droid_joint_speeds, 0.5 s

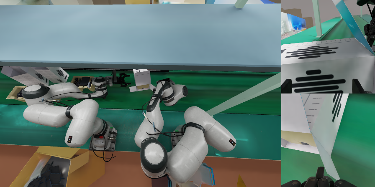R joints -47 -79 107 -164 146 107 -68, 380 -88 78, 43 50 -75, 47 -83 -29, 0. L joints -96 -84 118 -140 -14 157 133, 480 150 93, 21 -96 -17, -97 -20 -10, 89. Camera -100 -1 923, 46 4 -89, 5 -100 -2

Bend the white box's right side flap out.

[-0.55, 0.05, -0.05, 0.14, -0.08, -0.37, -0.39, 1.00, -0.05, -0.04, 0.01, 0.00, -0.01, 0.06, 0.03, 0.00]
